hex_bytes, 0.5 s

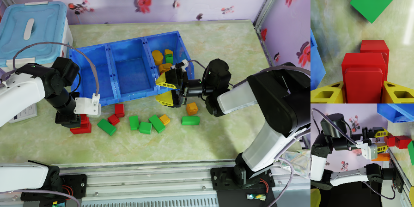R 11 546 359, -100 0 -8, 0 100 -1, 83. L -269 634 304, 3 100 5, 9 4 -99, 31. Camera 707, 0 87 50, 100 0 0

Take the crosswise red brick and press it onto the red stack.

8008008008008008001BA8007F87FC7FC80D7F6FFF
